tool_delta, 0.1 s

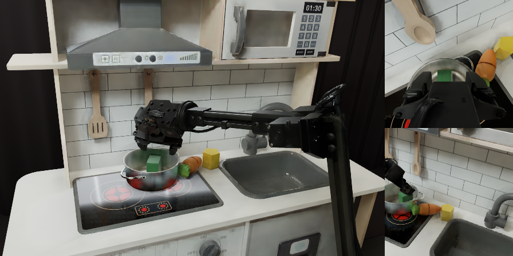R -60 303 647, -1 72 69, 99 9 -8, 51. Camera 384, 2 37 93, 100 -4 0

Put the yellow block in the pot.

R515524495502504509501
